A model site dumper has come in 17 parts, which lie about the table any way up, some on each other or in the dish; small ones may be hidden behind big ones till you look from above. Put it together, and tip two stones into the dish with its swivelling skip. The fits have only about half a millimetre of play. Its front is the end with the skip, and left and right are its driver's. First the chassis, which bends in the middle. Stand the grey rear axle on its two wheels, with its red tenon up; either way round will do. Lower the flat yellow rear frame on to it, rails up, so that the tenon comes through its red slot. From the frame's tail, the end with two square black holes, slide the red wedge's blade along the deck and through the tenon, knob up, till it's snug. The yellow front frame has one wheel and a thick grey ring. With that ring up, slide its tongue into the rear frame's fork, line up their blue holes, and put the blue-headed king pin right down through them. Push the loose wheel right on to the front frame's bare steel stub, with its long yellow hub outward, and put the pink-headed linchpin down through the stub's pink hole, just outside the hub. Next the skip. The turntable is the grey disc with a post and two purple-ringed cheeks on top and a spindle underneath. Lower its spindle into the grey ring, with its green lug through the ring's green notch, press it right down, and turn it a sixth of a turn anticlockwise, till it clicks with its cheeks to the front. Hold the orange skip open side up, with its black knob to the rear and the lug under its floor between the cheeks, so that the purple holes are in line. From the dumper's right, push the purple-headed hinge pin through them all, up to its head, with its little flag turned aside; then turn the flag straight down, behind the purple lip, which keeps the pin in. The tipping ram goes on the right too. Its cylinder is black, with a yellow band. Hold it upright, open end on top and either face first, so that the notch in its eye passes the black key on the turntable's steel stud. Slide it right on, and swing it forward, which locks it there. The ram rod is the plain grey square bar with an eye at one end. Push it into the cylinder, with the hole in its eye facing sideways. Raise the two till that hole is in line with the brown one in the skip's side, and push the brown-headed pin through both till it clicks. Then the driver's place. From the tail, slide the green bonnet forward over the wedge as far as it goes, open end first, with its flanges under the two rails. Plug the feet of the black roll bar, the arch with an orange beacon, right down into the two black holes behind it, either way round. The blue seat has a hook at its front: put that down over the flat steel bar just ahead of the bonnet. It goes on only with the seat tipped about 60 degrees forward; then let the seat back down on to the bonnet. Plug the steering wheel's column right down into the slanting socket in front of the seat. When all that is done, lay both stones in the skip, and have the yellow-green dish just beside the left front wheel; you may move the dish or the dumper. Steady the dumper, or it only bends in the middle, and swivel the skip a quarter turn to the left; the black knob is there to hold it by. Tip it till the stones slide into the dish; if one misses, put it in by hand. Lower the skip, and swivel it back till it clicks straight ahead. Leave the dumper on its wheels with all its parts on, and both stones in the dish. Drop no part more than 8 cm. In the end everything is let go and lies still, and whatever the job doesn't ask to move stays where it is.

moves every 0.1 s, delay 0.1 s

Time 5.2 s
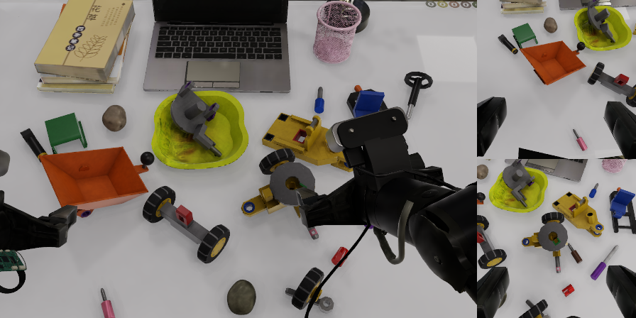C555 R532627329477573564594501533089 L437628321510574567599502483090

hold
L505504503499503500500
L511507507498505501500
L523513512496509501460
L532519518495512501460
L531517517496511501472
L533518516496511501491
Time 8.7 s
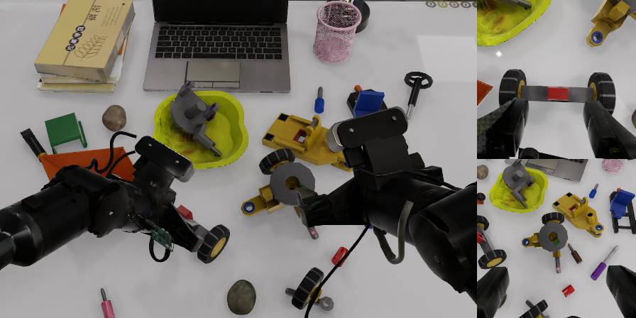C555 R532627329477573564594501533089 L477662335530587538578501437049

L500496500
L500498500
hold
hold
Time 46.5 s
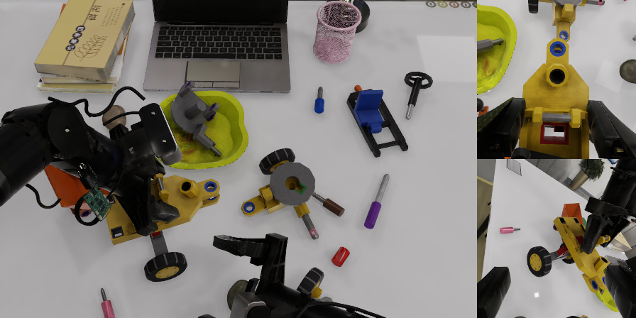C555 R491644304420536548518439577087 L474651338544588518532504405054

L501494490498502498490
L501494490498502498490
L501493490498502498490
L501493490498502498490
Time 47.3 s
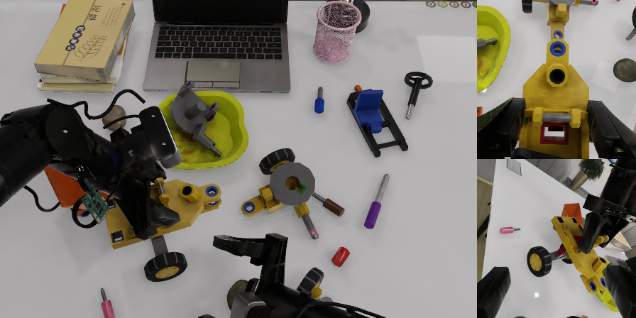C555 R491644304420536548518439577087 L474650336545588516531502405054

hold
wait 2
L500503501
L499506501500499499490
L500506501
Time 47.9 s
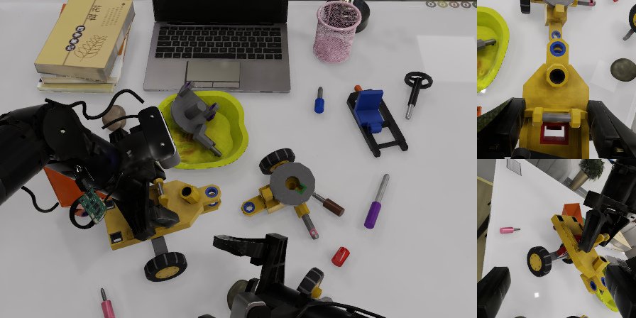C555 R491644304420536548518439577087 L474650335545588516531501405054

L500507502
L501507504
L501507504
L501507504
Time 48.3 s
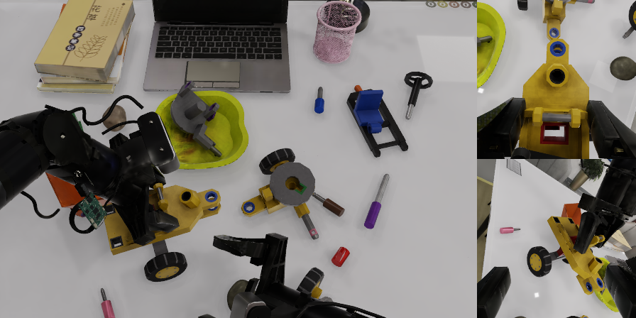C555 R491644304420536548518439577087 L474652335546588515531500405054

L500506504501499499490
L500505503
L500504503
L501504504
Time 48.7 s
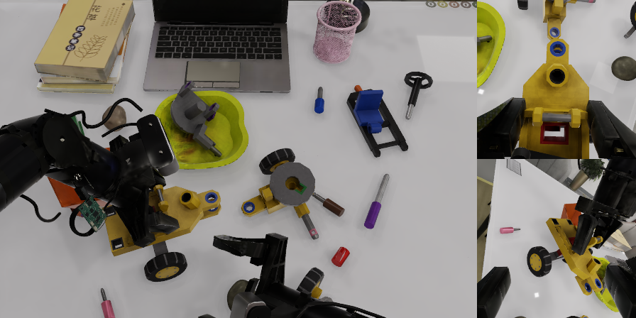C555 R491644304420536548518439577087 L474653335547587516531500405054

L501503504
L501503504
L501503503
L500503502
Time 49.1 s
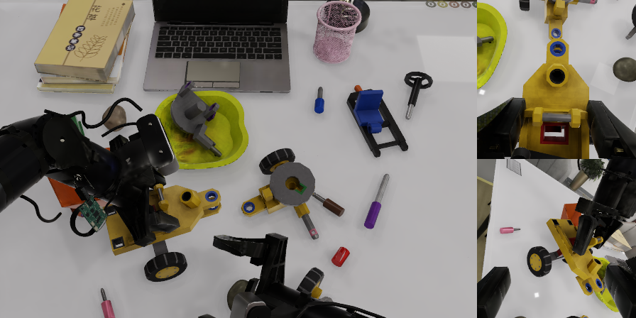C555 R491644304420536548518439577087 L474653335547587517532501405054

L500502501
hold
hold
hold
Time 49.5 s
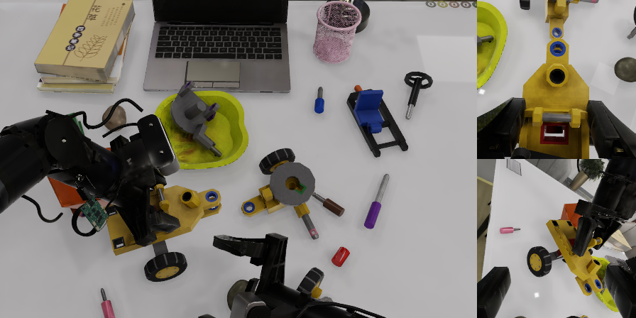C555 R491644304420536548518439577087 L474654336547587517532501405054

hold
L500501500
hold
L500503500
L500505500
L500507500
L500508499
L500507499
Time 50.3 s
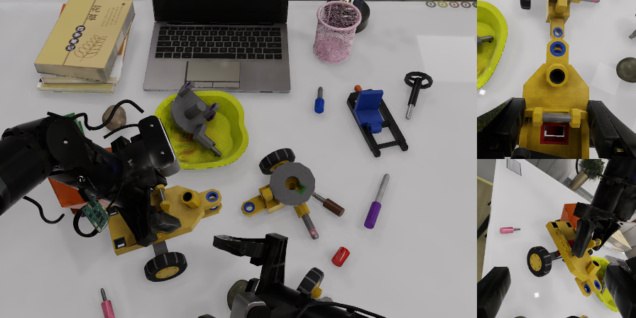C555 R491644304420536548518439577087 L474655336547587517532501405054

L500507499
L500505499
L500503499
L499502499
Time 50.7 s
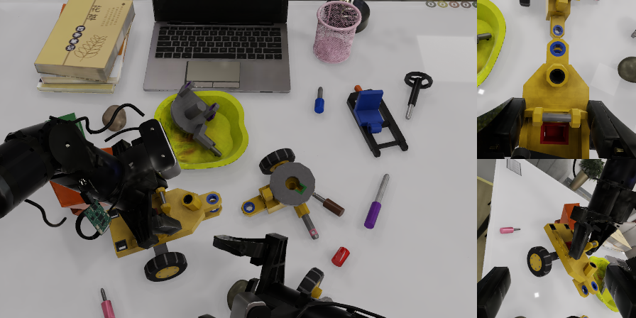C555 R491644304420536548518439577087 L474657336547587517532501405054

hold
hold
L500502499500500501490
L500504500499500502490
L501507500
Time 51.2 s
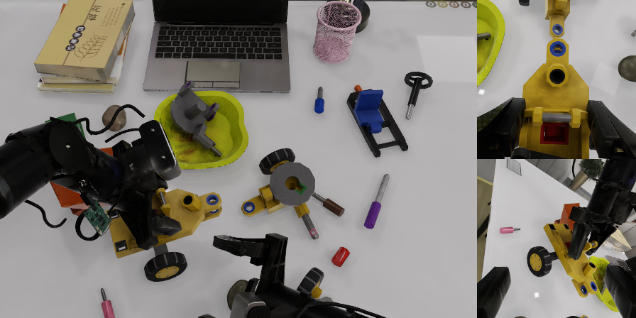C555 R491644304420536548518439577087 L474657336547587517532501405054

L501510500499500503490
L500511501
L500512500
L500510500
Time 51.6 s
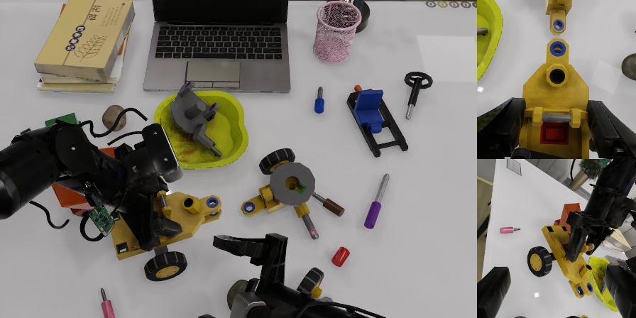C555 R491644304420536548518439577087 L474660336545588516533500405054

L500509500
L501508500
L501508499
L501507499
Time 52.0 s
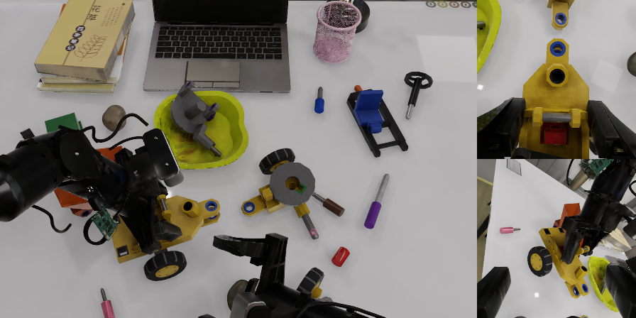C555 R491644304420536548518439577087 L474663336544588516533500406054

L501507499
L502504499
L502502499
L501502499
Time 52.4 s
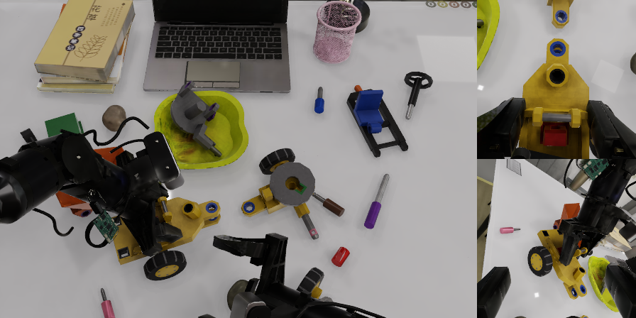C555 R491644304420536548518439577087 L474664336545588516533501406054

L501502499
L501502499
L501502499
L501502499
L500502498
L500502499
L500502499
L500502499
L499502499
L500502499
L500501499500501500514
L499501499500501500510
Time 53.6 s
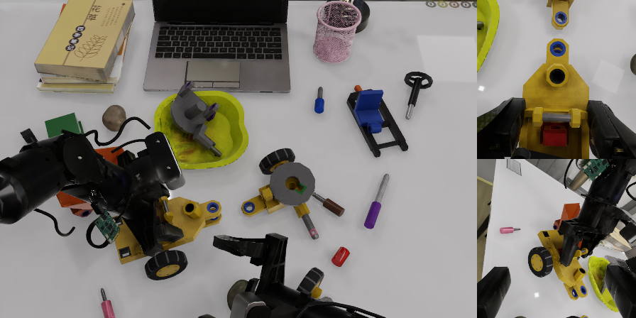C555 R491644304420536548518439577087 L474664336545588517533501405054

L499501499500500500508
hold
hold
hold
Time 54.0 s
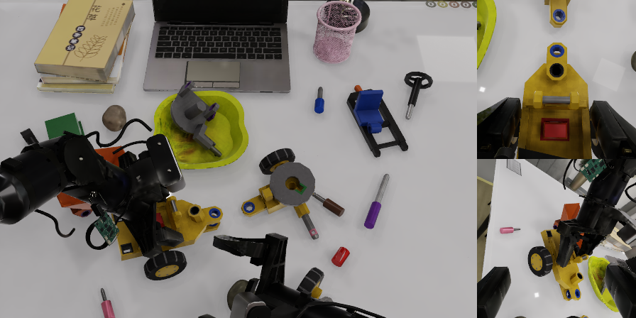C555 R491644304420536548518439577087 L474665336544588516531502405063

hold
hold
L498494499
L496490498
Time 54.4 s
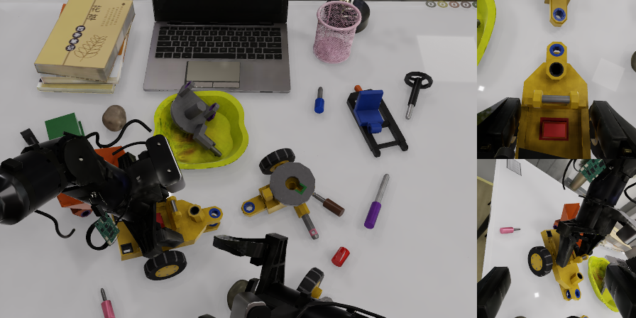C555 R491644304420536548518439577087 L474665336544588516532501405063

L491480497
L486472494
L485473494
L487476496
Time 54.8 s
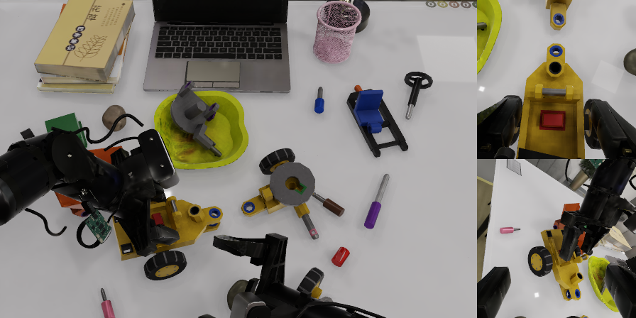C555 R491644304420536548518439577087 L472660335545588516533501405063

L491485499
L494492500
L496496500
L497497500
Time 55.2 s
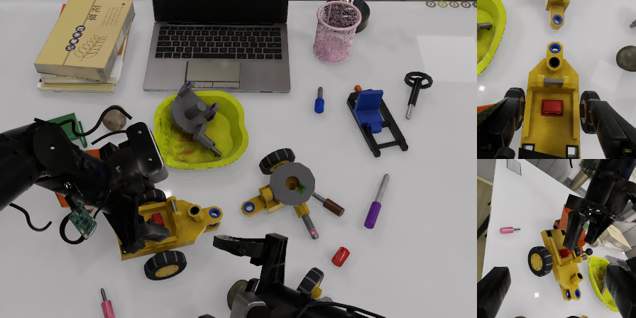C555 R491644304420536548518439577087 L470656334545588516532501405063

L498496501
L498497501
L499498501
hold
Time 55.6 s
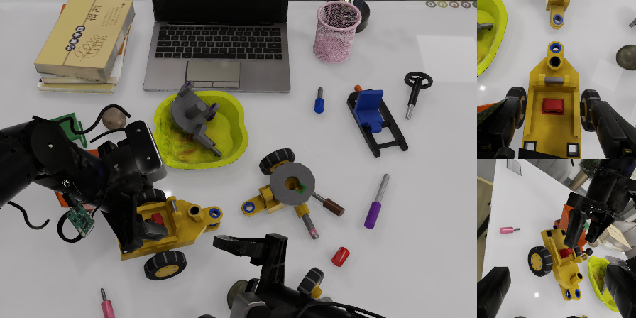C555 R491644304420536548518439577087 L470655334545588516532501405063

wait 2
R501500504501501498500
R502500508502502496500
R506498517505503491460
R509497524507505486460
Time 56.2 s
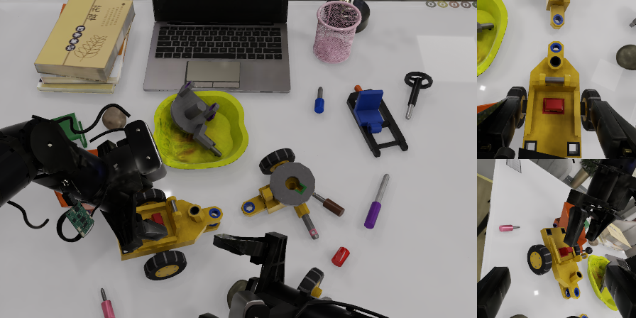C555 R491644305421538549517437576080 L470655334545588516532501405063

R513496530508506482462
R516496531508506479482
R519495531507506478493
R521495529505506477500
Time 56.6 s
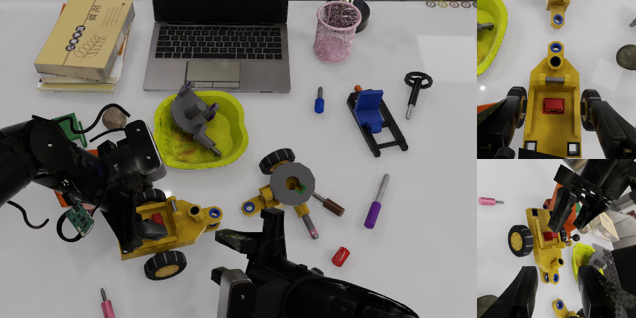C555 R494643314432547556507428569035 L470655334545588516532501405063

R524495525503504477500
R525495522502503476500
R526494517500500475500
R527493512498499475500
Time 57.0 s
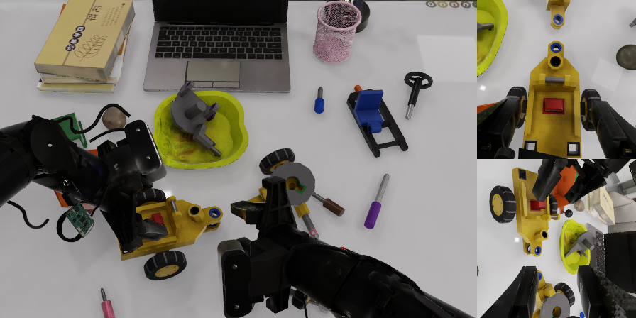C555 R500640322448559561492425566035 L470655334545588516532501405063

R526493506496497475500
R527493502495495476500
R527499500493494476500
R527506498492493476500
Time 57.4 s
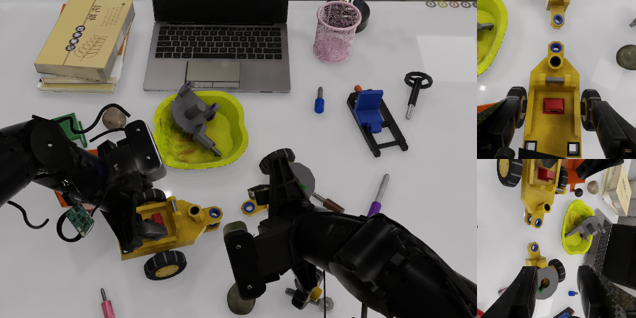C555 R508636325463573557469433567035 L470655334545588516532501405063

R528519499491493476500
R530528500490493476500
R531533500490493476500
R532534499490493476500
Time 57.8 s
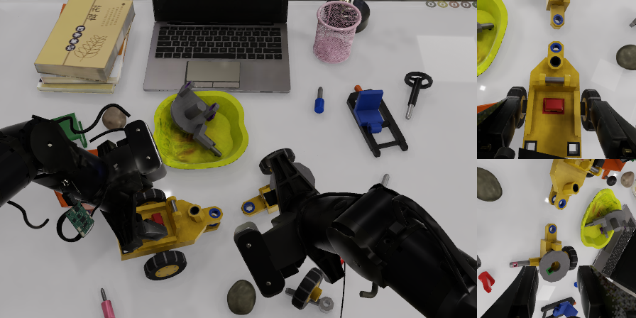C555 R514641325475584549452446569035 L470655334545588516532501405063

R533532498490493477500
R534530497489492477500
R534528495488492478500
R535527493488492478500
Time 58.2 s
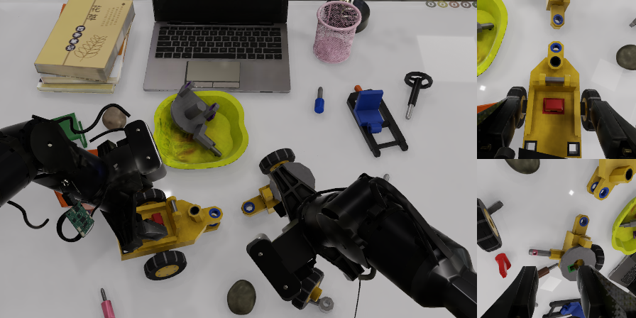C555 R521651326489591539437463569035 L470655334545588516532501405063

R528518493491495483500
R528516492491495485500
R528515491490496485500
R529515490490495485500
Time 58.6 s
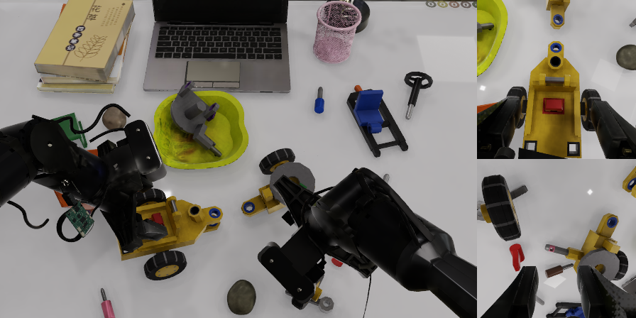C555 R526657326499595533429476567035 L470655334545588516532501405063

R525511490492497487500
R523509490492497488500
R523509489492498488500
R524509489491497488500
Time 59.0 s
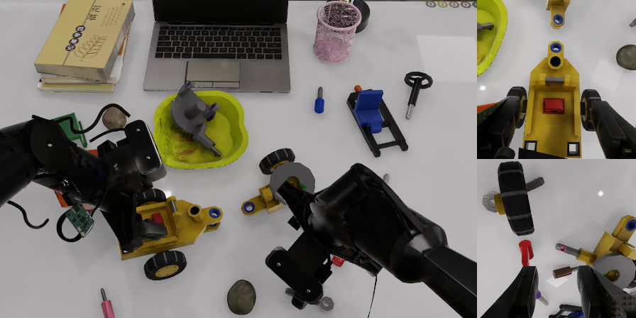C555 R529660326504596529426484565035 L470655334545588516532501405063

R524508489491497488500
R524507489492498489500
R523506488492498489500
R524506488492498489500
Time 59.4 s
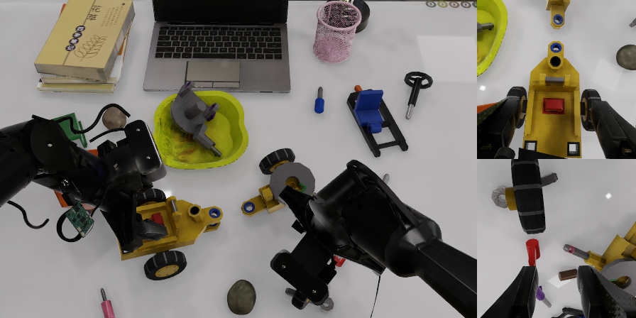C555 R531662326507596526423489563035 L470655334545588516532501405063

R522505488492498489500
R520504488493499490500
R518502489494499492500
R517501489494500492500
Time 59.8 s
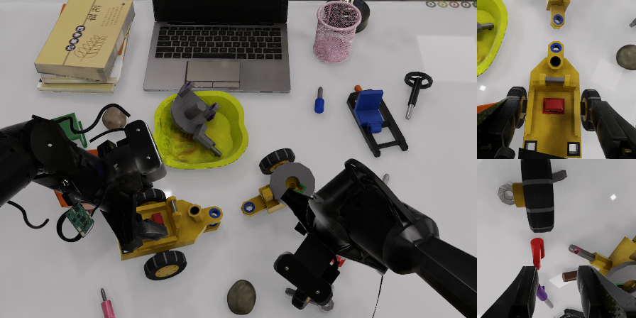C555 R533663325510597524422492562035 L470655334545588516532501405063

R517501489494500492500
R517501489494500492500
R515501490495500493500
R511501492496500495500
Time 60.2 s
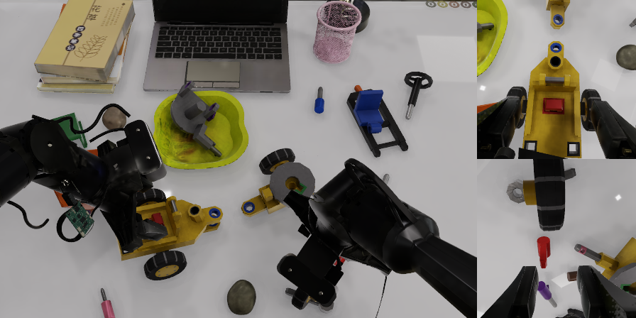C555 R535663324513597522422497562035 L470655334545588516532501405063

R507500495498500497500
R504501496
R502500498
R501500498
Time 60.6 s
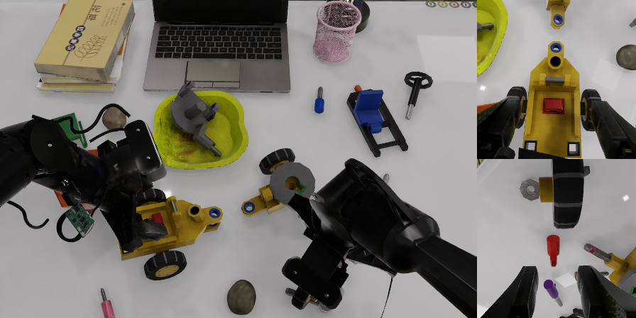C555 R537663323516597520422501562035 L470655334545588516532501405063

hold
hold
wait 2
R501503500
R502508501
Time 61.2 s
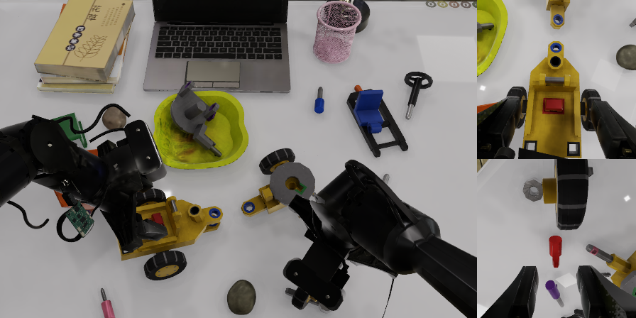C555 R537664323517597519422501562035 L470655334545588516532501405063

R503514503499500500500
R503519506
R502521506
R501521506
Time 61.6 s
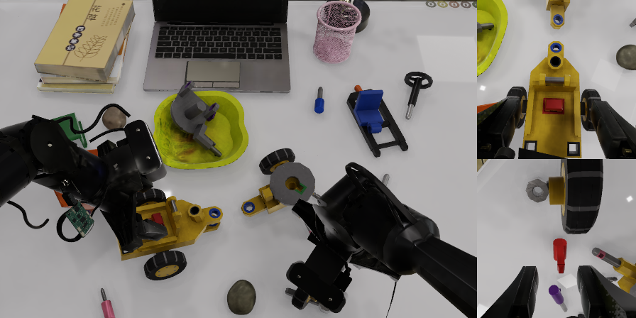C555 R539667323517597518422502562035 L470655334545588516532501405063

R500515505
R500510504
R499506502
R499505502
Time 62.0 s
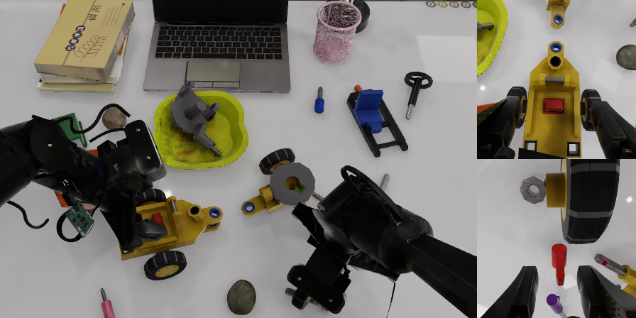C555 R539671324517597518421502562035 L470655334545588516532501405063

R499505502500501500466
R499504502500501500466
R499503501500501500481
R499502501500500500494
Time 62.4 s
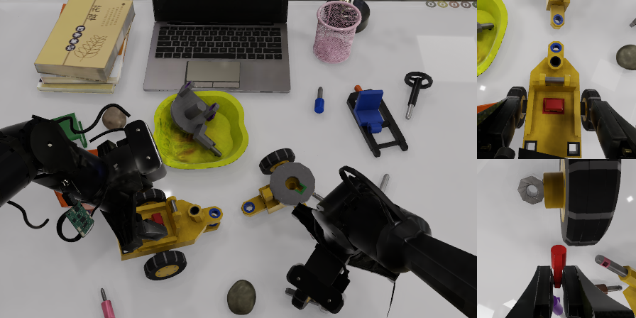C555 R539671324517597518422502562008 L470655334545588516532501405063

R499502501500500500494
R500502500500500500494
hold
R500501500
R500492500
R500483499
R499476500
R499470499
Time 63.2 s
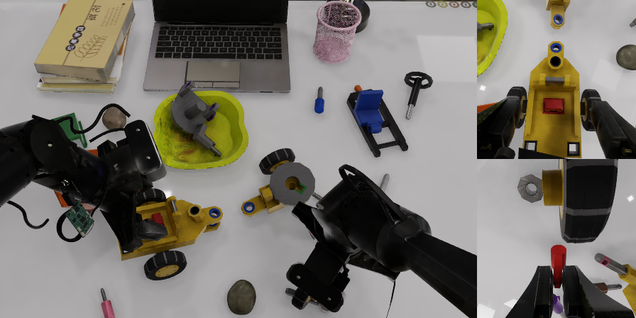C555 R539670324518597518422503562008 L470655334545588516532501405063

R499474499
R498481498
R498487498
R498489498
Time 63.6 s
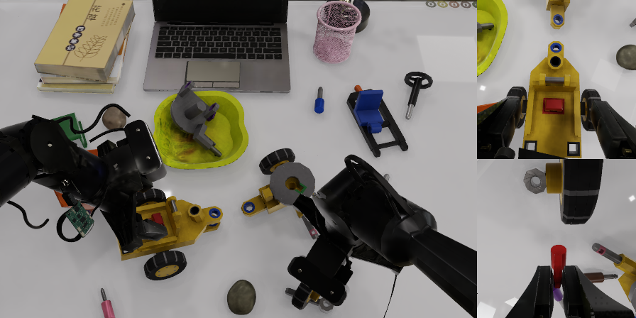C555 R539666324519597517422504562008 L470655334545588516532501405063

R498489499
R498489499
R498492499
R499495499
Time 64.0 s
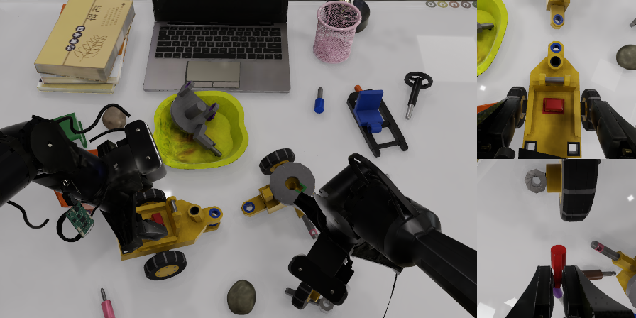C555 R539664324518597518422503562008 L470655334545588516532501405063

hold
hold
hold
hold
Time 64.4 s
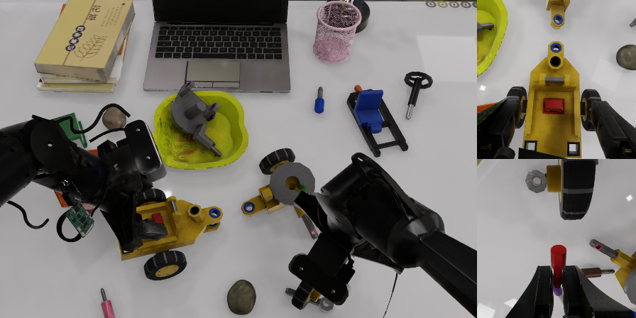C555 R539663324517597518422502562007 L470655334545588516532501405063

R498497500500502502494 L497499501501499501500
R496494499500504503494 L494499503502497502500
R493488498500510506494 L487497507505493503478
R490483496500515508494 L481495512508489504478
R488479494500518510494 L475493515512485505488
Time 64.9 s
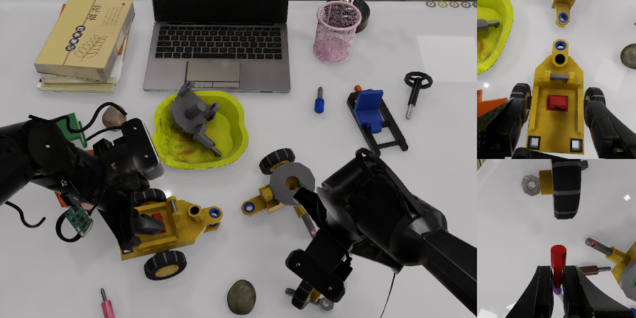C555 R537661324515597518425499566007 L468654335542588520535504407048

R486477493499519511494 L471491518514483505500
R485476492498519512494 L469487519517482504500
R484475491498519513494 L468484521518482503500
R482476489497520514494 L469479521520483502500
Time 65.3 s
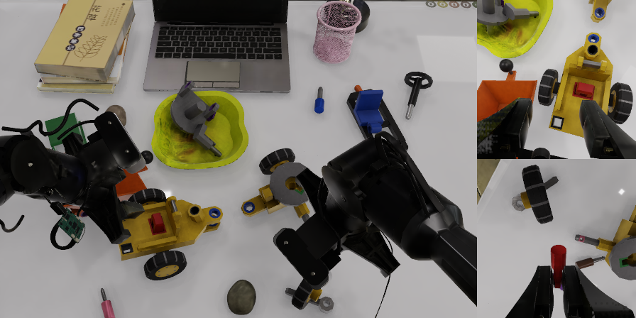C555 R533653322507599515440492580007 L459651339533586538550518416042

R480476488496520515494 L470475521522484501500
R479483487495521515494 L472471519524485500500
R478490486494521515494 L474467518525487498500
R478498486493521515494 L479463516526489496500
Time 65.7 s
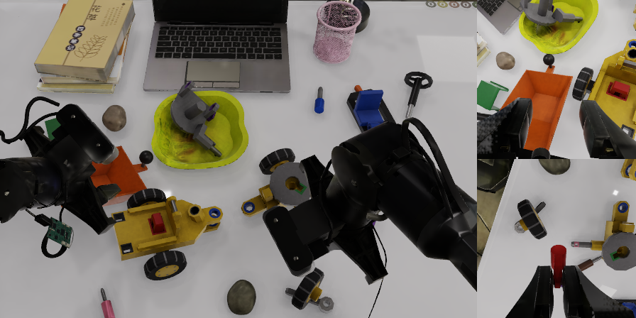C555 R528645318496599511459488590007 L450644343524577559564534431042

R477502487492520515494 L482460514527491495500
R477505487491520514494 L488457510528494494500
R478506487490519514494 L492454507529497493500
R477505488490520514494 L498452501529500491500
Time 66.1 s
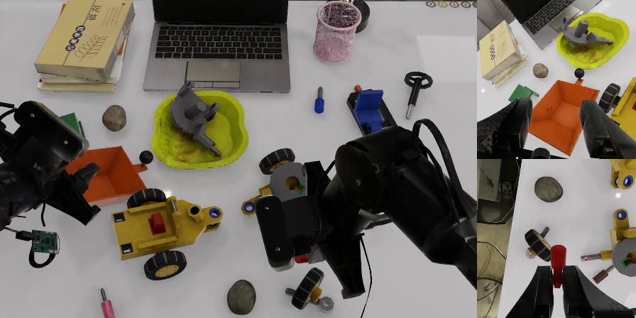C555 R523645314485599505480492598007 L445634345520560578573543448042

R476504489490520514494 L503451497529503490500
R476503489490521514494 L508452491528506488500
R476502489489522514494 L513453487527509487500
R475501490488522514494 L520456480525514487500
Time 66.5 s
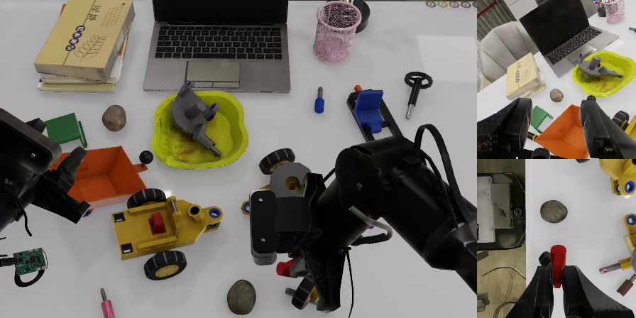C555 R517646310474597500500500600007 L444622342525536590579546460042

R475500490488522514494 L526460474522517487500
R480500493491517511494 L524471480516515491500
R481499494491516511494 L526477477513516492500
R480499494490517512494 L527481472512517491500
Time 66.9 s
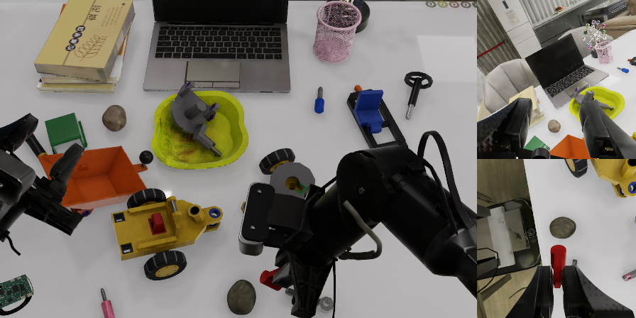C555 R513646307465594496518511598007 L448611335537514592581544460042

R481499494491515511494 L525485475510516492500
R481498495490516511494 L527487471509518492500
R480497495489518511494 L529489467508520492500
R482497495489516510494 L527492469507519493500
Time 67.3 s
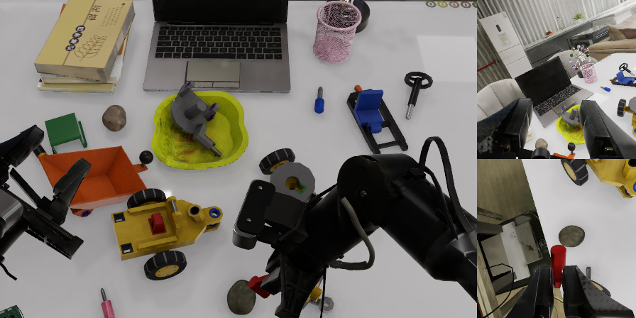C555 R509646305458590494530521593007 L453607326550503587579541454042

R481496495489517511494 L527496466505520493500
R481495495488517511494 L527499463503520493500
R482495496489516511494 L525501465501519494500
R481495497488517511494 L525504464500520494500
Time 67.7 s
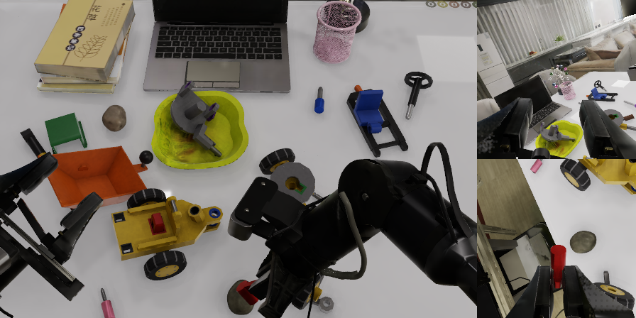C555 R506645303451587492541532585007 L460605315563494577573539444042

R481494497487518511494 L526508462498521494500
R482494498488517510494 L523510467497520495500
R481493497487518511494 L521519473496518496500
R480492497485520512494 L520529476496517496500
